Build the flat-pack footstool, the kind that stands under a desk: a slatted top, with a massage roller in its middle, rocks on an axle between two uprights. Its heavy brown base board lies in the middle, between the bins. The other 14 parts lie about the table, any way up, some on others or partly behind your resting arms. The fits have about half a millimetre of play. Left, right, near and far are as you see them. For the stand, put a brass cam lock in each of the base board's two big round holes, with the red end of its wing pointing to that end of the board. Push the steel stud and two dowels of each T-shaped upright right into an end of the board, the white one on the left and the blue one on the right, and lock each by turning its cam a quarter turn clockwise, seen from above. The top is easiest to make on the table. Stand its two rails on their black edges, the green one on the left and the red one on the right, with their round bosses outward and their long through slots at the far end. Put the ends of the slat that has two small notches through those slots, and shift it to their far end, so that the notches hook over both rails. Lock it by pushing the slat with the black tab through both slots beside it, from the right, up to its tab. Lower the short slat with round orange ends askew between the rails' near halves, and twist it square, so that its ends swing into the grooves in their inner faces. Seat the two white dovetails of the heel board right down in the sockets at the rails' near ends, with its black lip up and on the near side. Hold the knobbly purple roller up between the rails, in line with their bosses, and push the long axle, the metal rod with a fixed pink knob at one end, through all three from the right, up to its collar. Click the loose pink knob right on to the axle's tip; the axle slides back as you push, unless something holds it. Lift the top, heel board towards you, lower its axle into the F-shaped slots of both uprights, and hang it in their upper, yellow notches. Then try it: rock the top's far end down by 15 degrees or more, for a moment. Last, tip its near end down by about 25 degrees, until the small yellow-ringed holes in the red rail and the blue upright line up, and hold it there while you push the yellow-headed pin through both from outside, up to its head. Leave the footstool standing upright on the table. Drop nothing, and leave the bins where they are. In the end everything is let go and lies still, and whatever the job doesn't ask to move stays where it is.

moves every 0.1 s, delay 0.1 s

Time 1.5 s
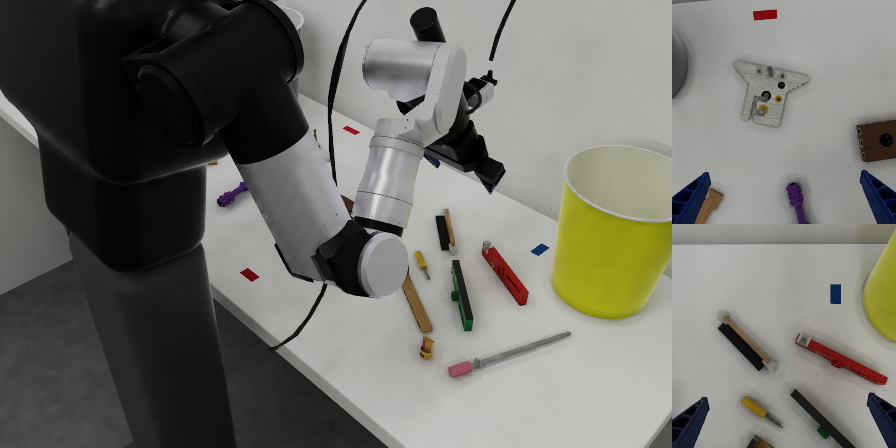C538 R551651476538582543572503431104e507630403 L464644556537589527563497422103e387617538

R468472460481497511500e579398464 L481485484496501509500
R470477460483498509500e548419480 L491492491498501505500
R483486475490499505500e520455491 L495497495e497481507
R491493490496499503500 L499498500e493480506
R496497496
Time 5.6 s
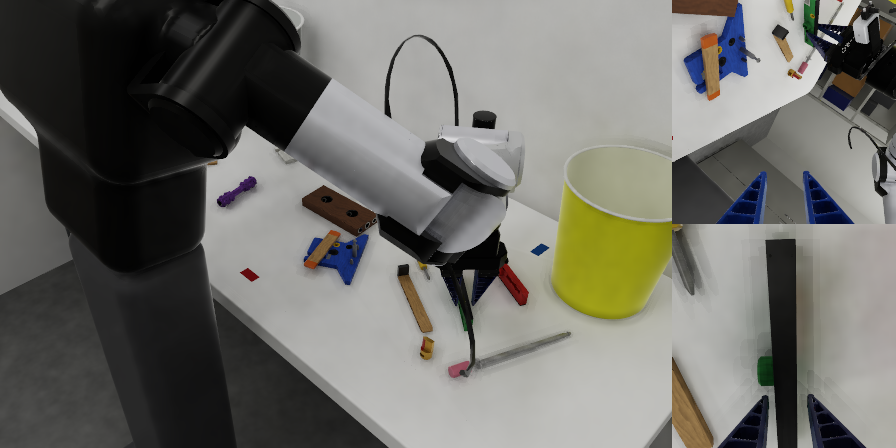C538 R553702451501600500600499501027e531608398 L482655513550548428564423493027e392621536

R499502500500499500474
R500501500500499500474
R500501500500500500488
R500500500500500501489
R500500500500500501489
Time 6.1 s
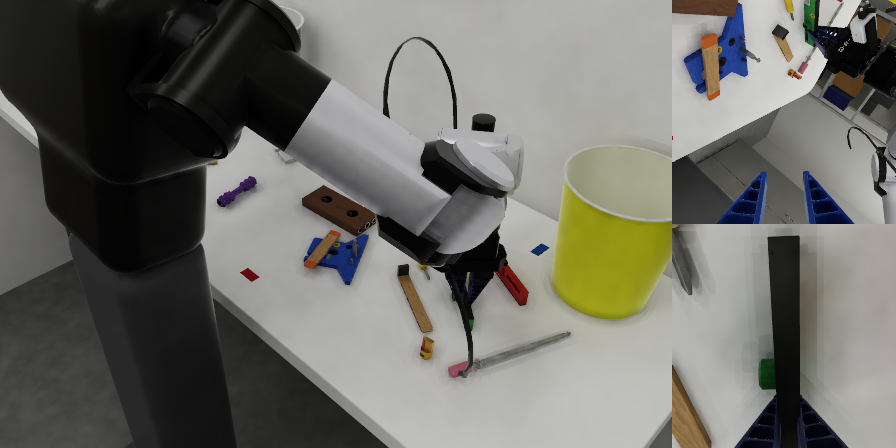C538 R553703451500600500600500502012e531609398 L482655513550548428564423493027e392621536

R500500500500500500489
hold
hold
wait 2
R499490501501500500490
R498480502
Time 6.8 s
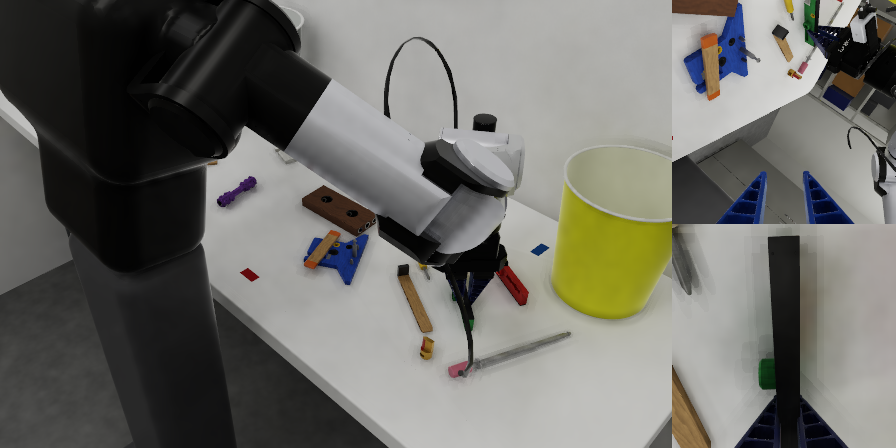C538 R552702451500600500600500502012e531608397 L482655513550548428564423493027e392621536

R486473518514493497490
R471470534527487495490
R461473536529485494490
R461475537529486492490
R460478537530487491490
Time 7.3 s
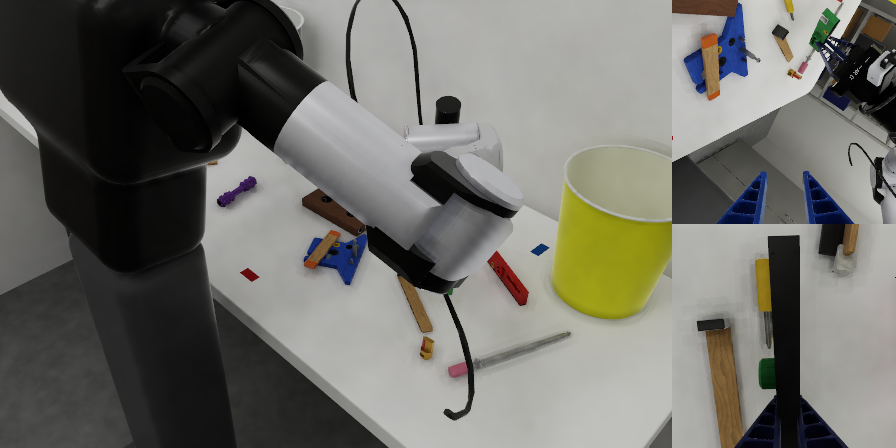C538 R542689464506593536598487517012e528604381 L482655513550548428564423493027e392621536

R460479535529487490490
R460481534528488489490
R460481535529490488490
R460483534528492487490e440539485
R462485534528493486490
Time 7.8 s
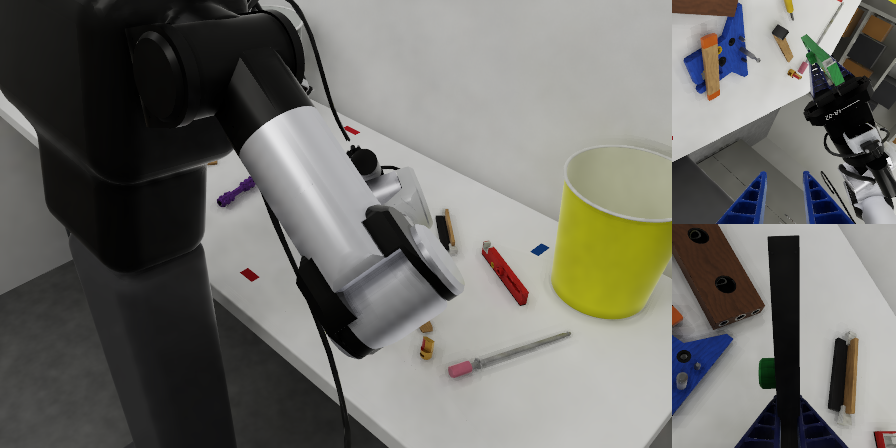C538 R522678485511558581586454522012e509614368 L482655513550548428564423493027e392621536

R465488533528495485490
R465491532527496485490
R472496526522498488490
R479500520517500490490
R488501512511500493490
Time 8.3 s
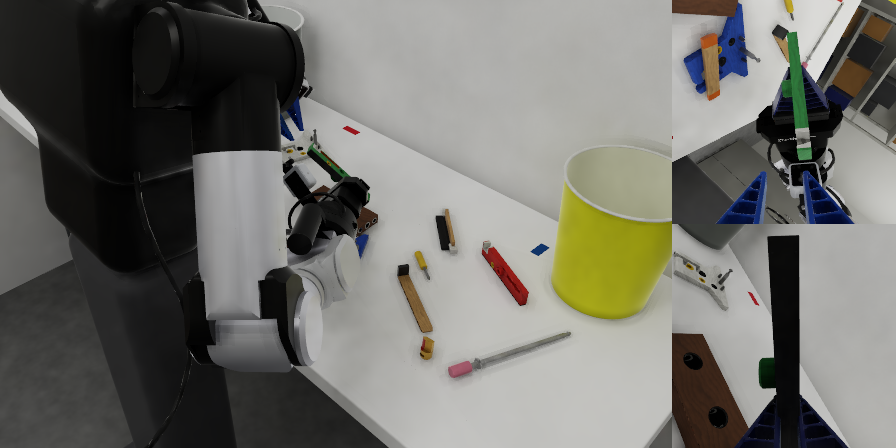C538 R503671502512510599567426500012e477632374 L482655513550548428564423493027e392621536

R493502507506500496490
R499500504503501497490
R500499502
R502499500
hold
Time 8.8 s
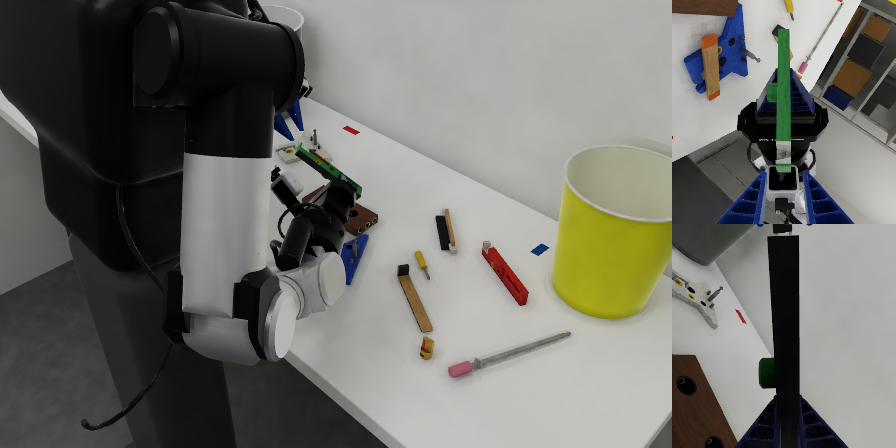C538 R500672505513501599563423493012e470635380 L482655513550548428564423493027e392621536

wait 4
L505506493
L510510486
L507508489
L505507491
L507509490
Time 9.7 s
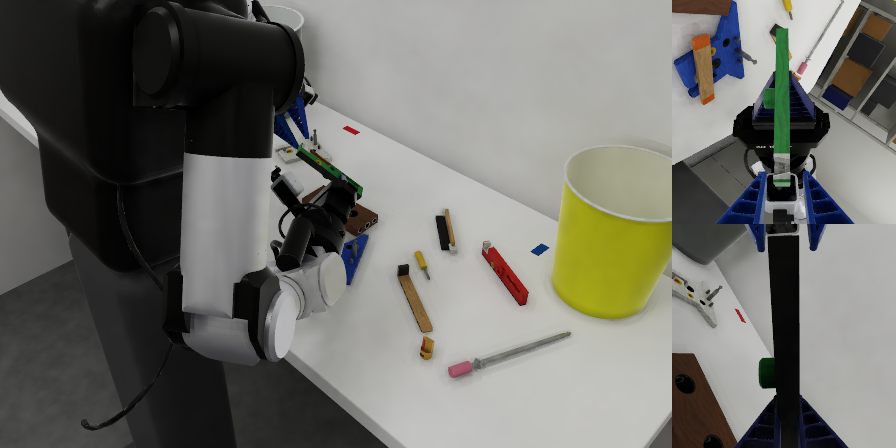C538 R501672505513501599563423493012e470635380 L485658509551548428563423493027e393623534

L506509489500501499500
L505507492
L504507494
L503506495
L503505495
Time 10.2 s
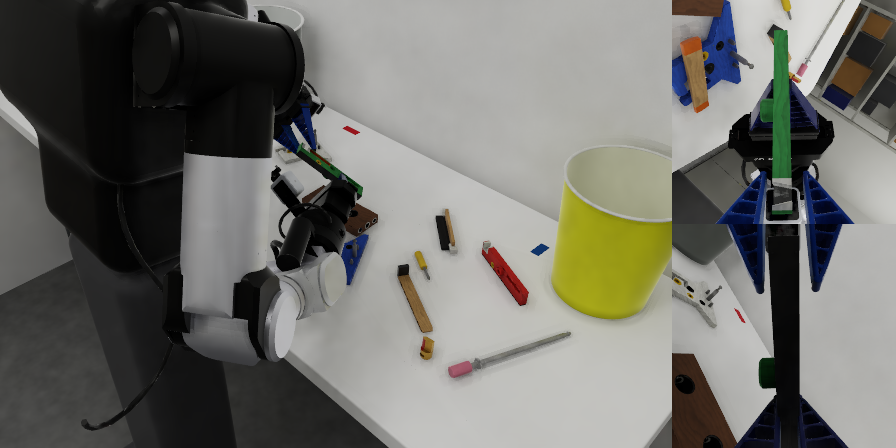C538 R501672505513501599563423493012e470635380 L488661505551547428562422493027e395625532

L503505496
L502505496
L503505496
L502503497
L500502499501500500473
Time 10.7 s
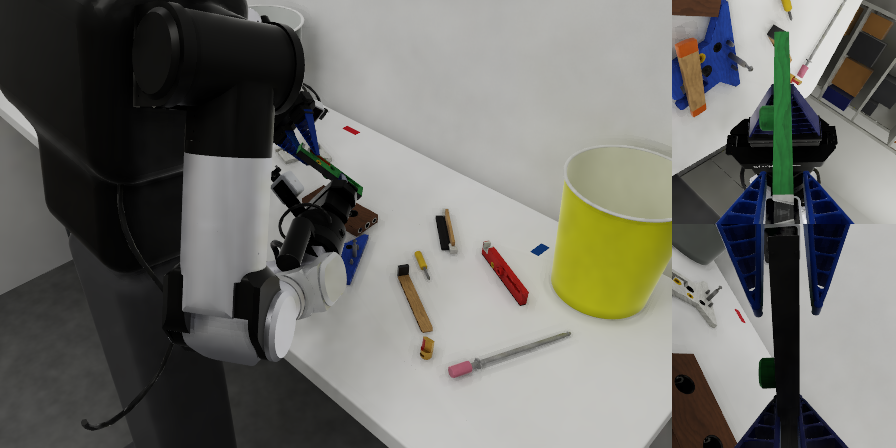C538 R501672505513501599563423493012e470635380 L490662503551547428562422493027e396626531

L500502500501500500474
L499502500500500501488
L499502500500500501489
L500502500500500500489
L500501500500500500489
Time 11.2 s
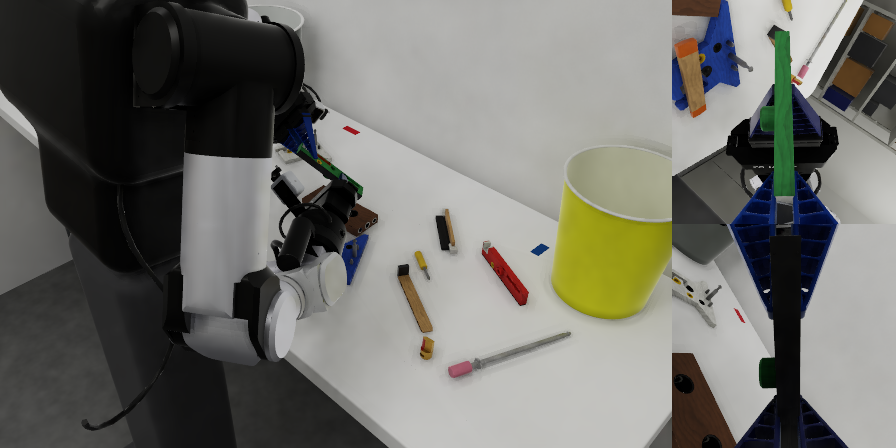C538 R501672505513501599563422493012e470635380 L490662502551548428562422492012e396626531

hold
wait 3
R500500500500500501514
R500500500500500501514
R500500500500499500511
hold
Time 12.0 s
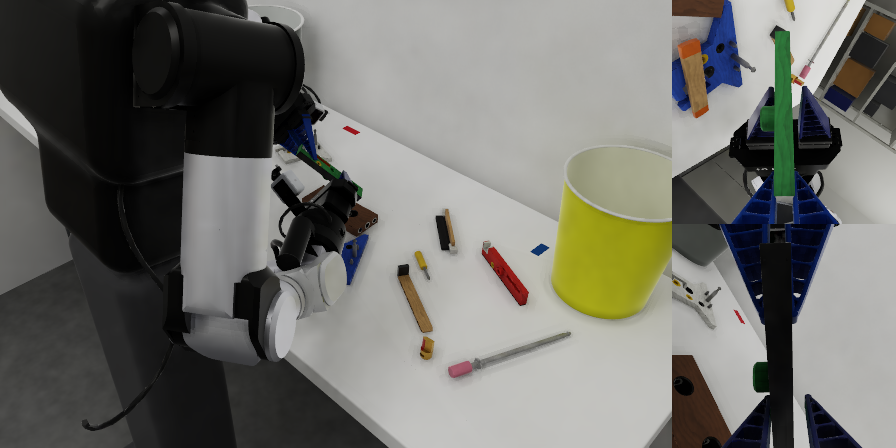C538 R501671505513501599563423493024e470635380 L490663502550548428563423492012e396626531

hold
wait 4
R499500493
R498500485
R497499478 L493502506506499500490
R498499474 L485504511512498499490
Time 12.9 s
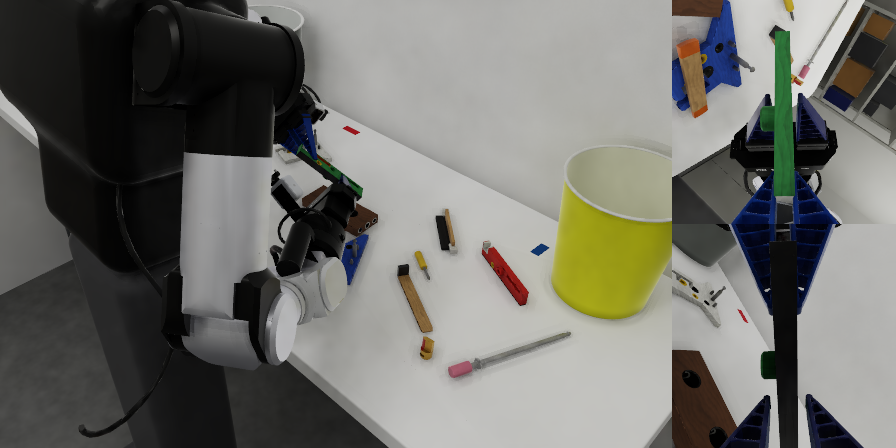C538 R500672501512501599564423493025e470634377 L489663503551549429563422491012e394625531

R499499480 L470512520523497498490
R500500488 L460517527531496498490
R500498495 L456520528533496498490
R500499498 L456521527533497498490
L455523526533497499490
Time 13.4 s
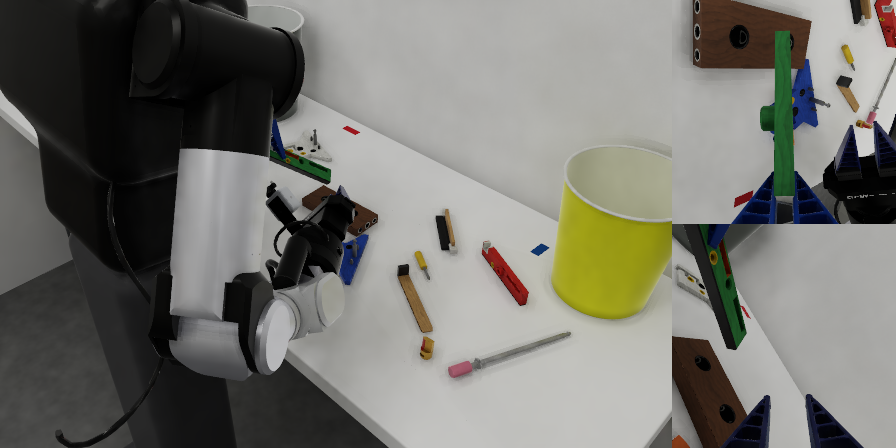C538 R499672494512501599564423493025e469631372 L472671517557574464562433459012e371620529

L456524526533497499490
L455525525533497500490
L454526526532496500490
L455529524531496500490
L454533523531496502490
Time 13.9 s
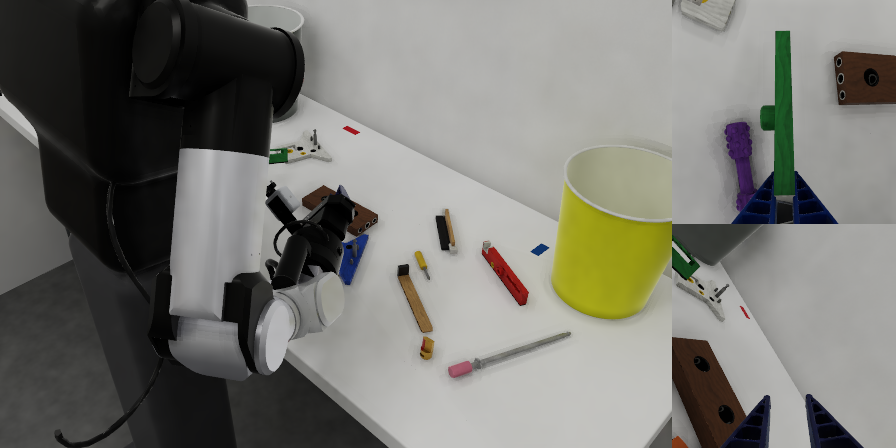C538 R499671494512501599564423493025e469631372 L450684535559578520564469430012e348615510

L461531517525496502490
L468528512518496502490
L479520509512497502490
L485514506507498502490
L493505503504500500490
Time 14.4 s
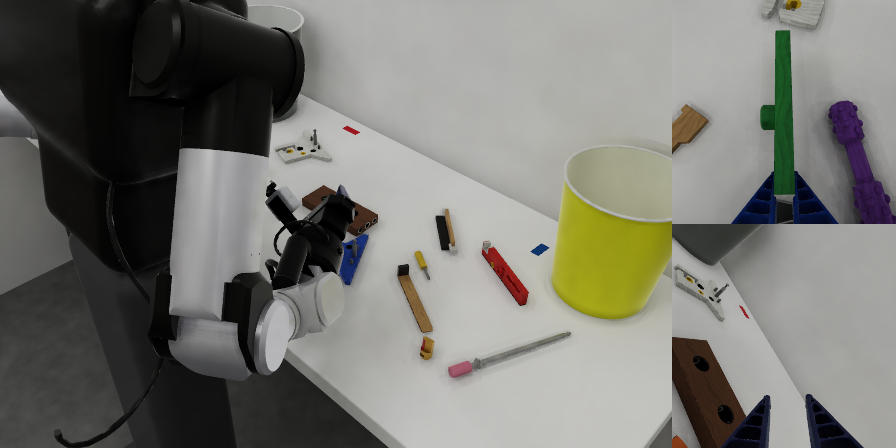C538 R499671494512501599563423493025e469631372 L435696544556565551569498427012e344618481

L496502500
hold
hold
hold
L499505500
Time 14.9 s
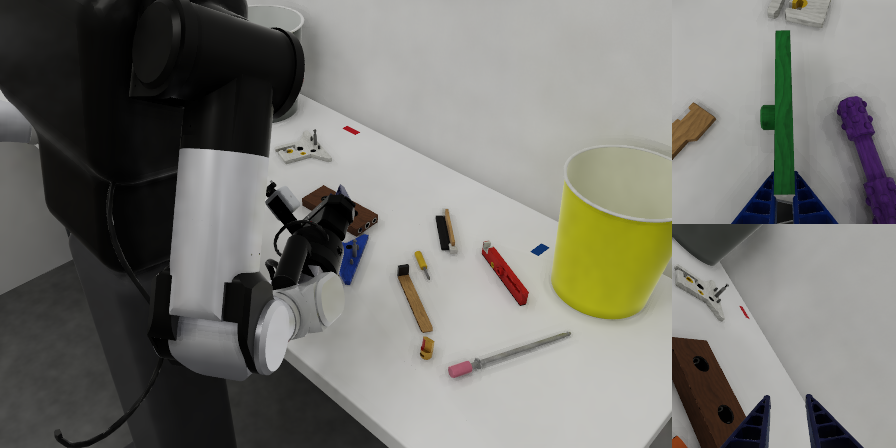C538 R499671494512501599563423493025e469631372 L434697544556564552569499427012e345618479

L500508499
L500508499
L501506500
L501505499
L502504499
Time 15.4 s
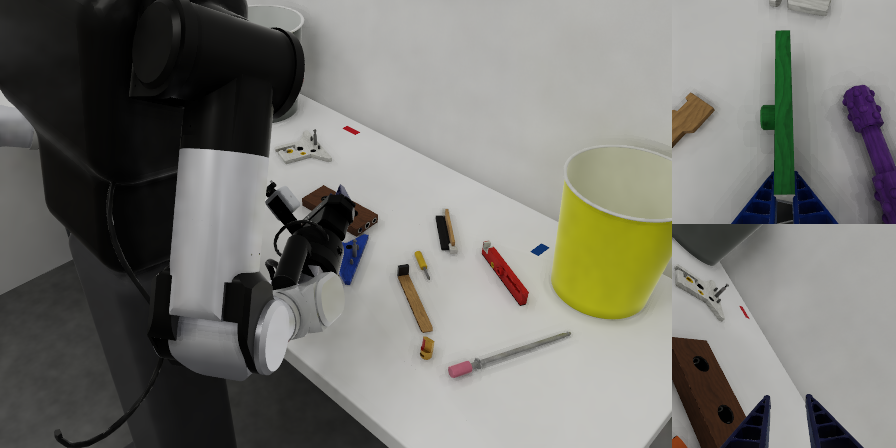C538 R499671494512501599563423493025e469631372 L433700544556564553569500427012e346619478

L502505499
L502505500
L501503500
L502500499
hold
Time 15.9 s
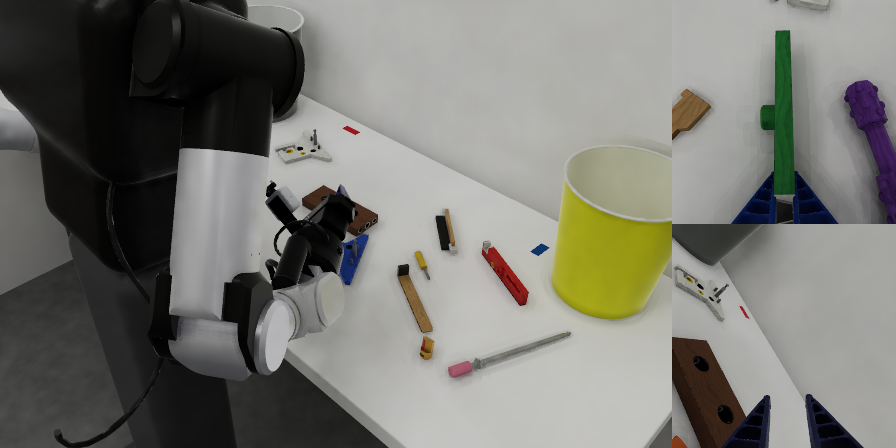C538 R499671494512501599563423493025e469630372 L433702544556564553569500427012e347620478

hold
R505502499498501507500 L501500499500500500514
R510503499495502513500 L501500499500500500512
R517504498491503525500 L500500499499500500509
R522505498489505536500
R525503498489508537500 L494493495
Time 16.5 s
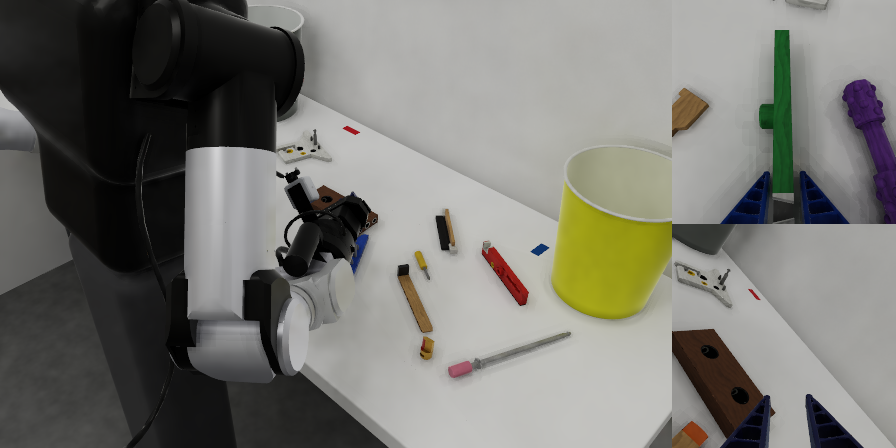C538 R505674492515516598584446496025e476628368 L433702544556564552569500427022e346619478

R524503499488510536500 L488486489
R525504499488512535500 L481483493489491495500
R527503498489515534500 L479481501479482490500
R527504498489518533500 L481484511474476487514
R528504498489520531500 L483489516470472486514
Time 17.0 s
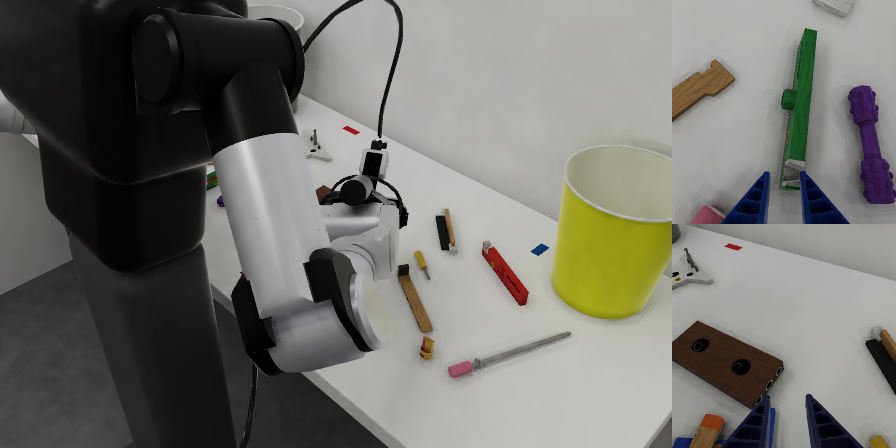C538 R519679490516548587597510477025e495624368 L427695542554569548580476444025e340612480

R529504498489523530500 L483493519469470487507
R529504498489525529500 L485494520470469488500
R529505498489527527500 L484497520471467490500
R530505497489529526500 L484498520471467491500
R529505497489531524500 L484498520472466491500
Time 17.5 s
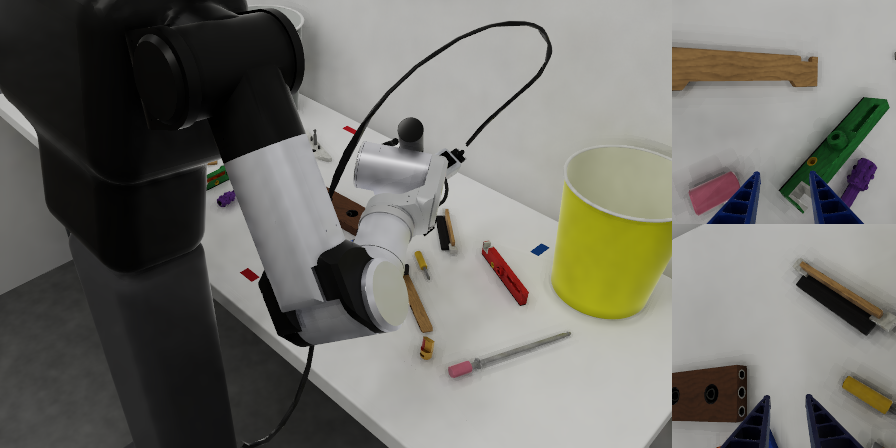C538 R533682487517574565557547432025e501629381 L418693549547582532581445522035e337607492

R530506497489533522500 L483499521473465493500
R529506498490534519500 L484500520473464495500
R529506497489535517500 L484500520473463496500
R527506497489536516500 L485502520474462497500
R528506497490537513500 L485504519475461499500
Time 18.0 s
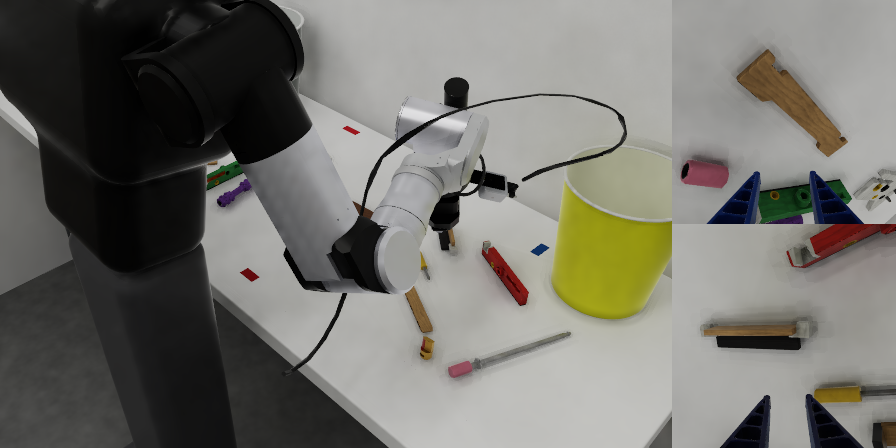C538 R547686485518591537485539409025e507631403 L410693558540590516534469589035e340610500

R527507496490538510500 L488504516479468500500
R526507496489539509500 L491504513484475500500
R526507497489539506500 L493503509490484500500
R526506497489539503500 L496502506494491500500
R520506497491532501500e514477531 L498500503497495500500
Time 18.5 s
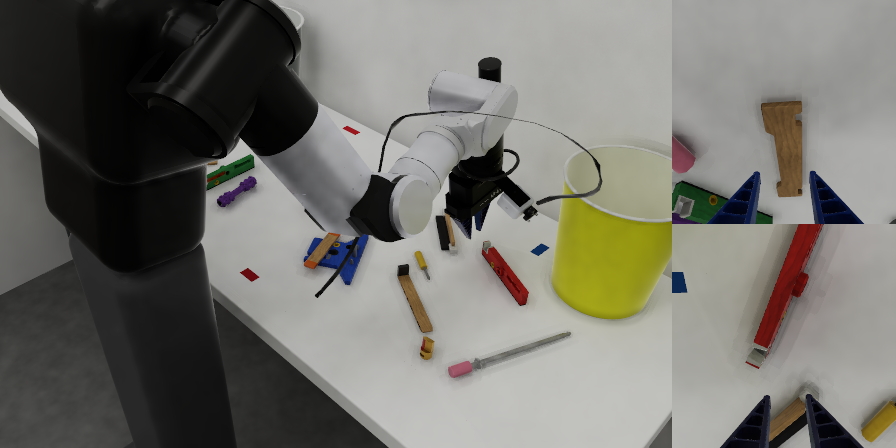C538 R562690482519598504421518441025e513626424 L405696564534594505488499599035e345614506

R516504498493525500500e514477525 L500499502
R512503496494516499500
R507502499497510499500
R502502499499505500500
hold
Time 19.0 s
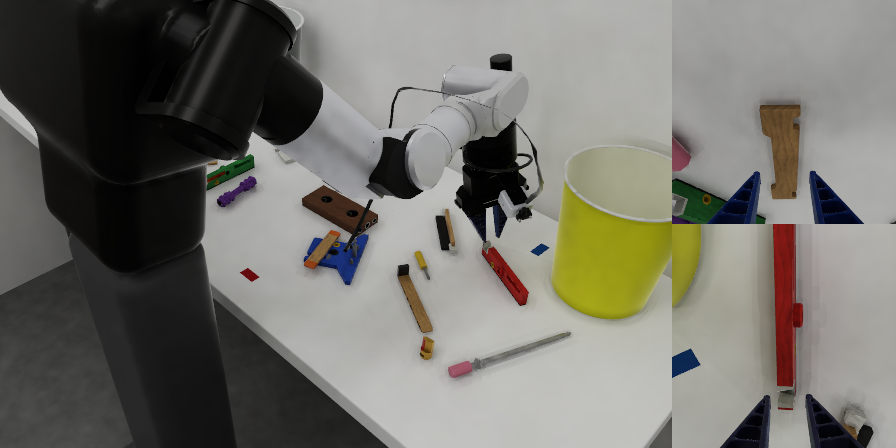C538 R569691481518598488405514470025e517618435 L405696565534594505486500599035e345614507

hold
hold
R501508499
R503515499
R501512498
R501509498
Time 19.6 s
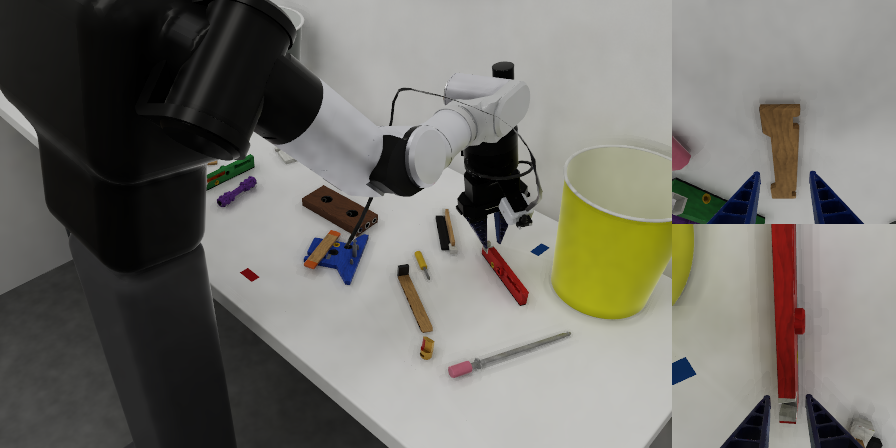C538 R570695481518598488405514472025e517617436 L405696565534594505486501599035e345614507

R502510499
R501511499
R501508499
R500507499
R500505500
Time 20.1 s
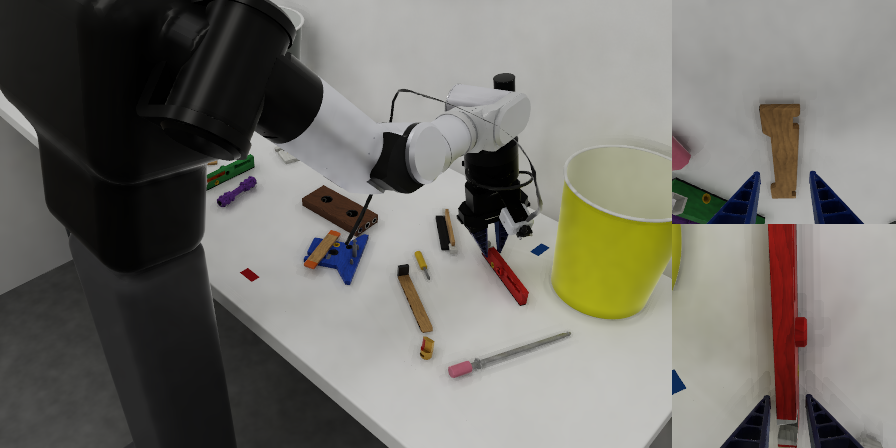C538 R570700480518598488405514472025e517616437 L405696565534594505486501599035e345614507

R500504500
R501505500e504495500
R501506499e505495501
R503503497
R501501499499500500475
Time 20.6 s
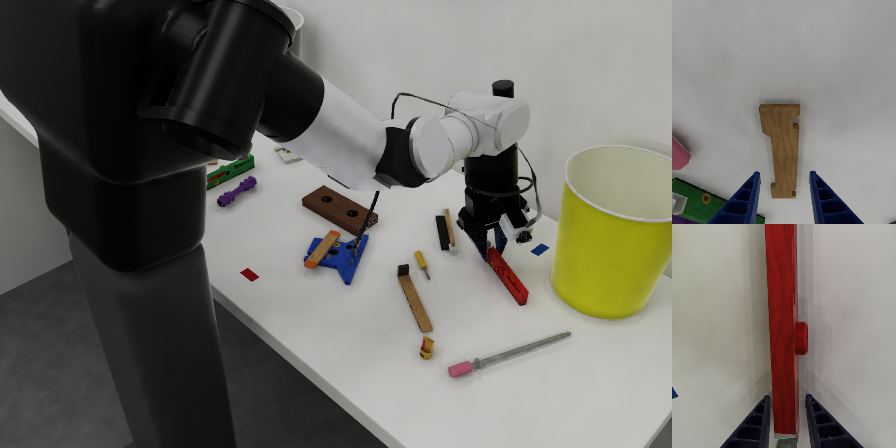C538 R571702480518598488405514471025e518615437 L405696565534594505486501599035e345614507

R501500500499500500475
R500500501500500499489
R500500501500499499489
R500500500500499500489
hold
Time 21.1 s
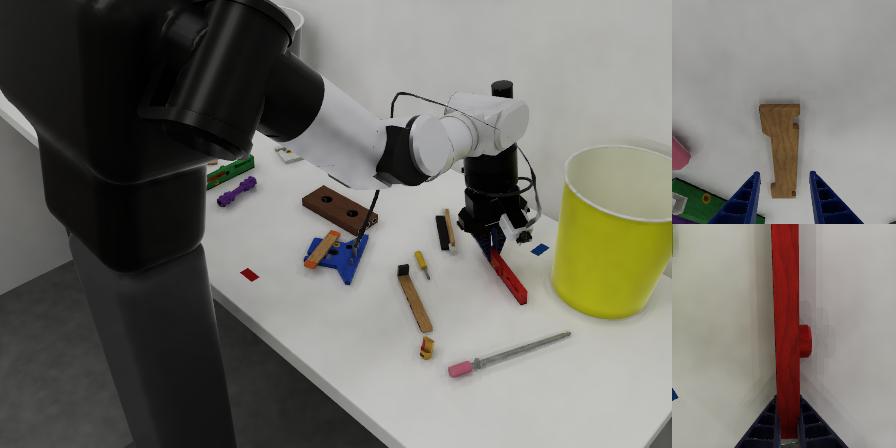C538 R571703480518598487405514471012e518615437 L405696565534594505486501599035e345614507

hold
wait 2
R499490500
R498479500
R480468501500488501490
R462461502499477503490
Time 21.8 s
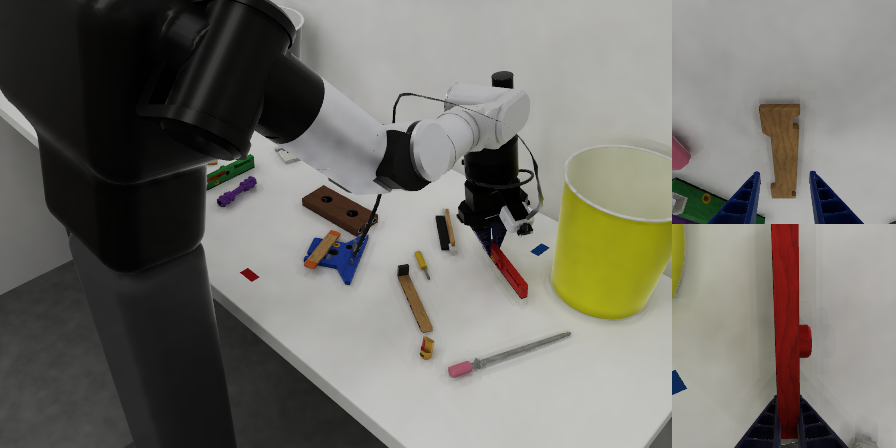C538 R569696479518598487406513468012e518617434 L405696565534594505486501599035e345614507

R450465503499472503490
R448469503500470503490
R442478502499468503490e504505476
R442483502499467502490e521490475
R440490499498465501490
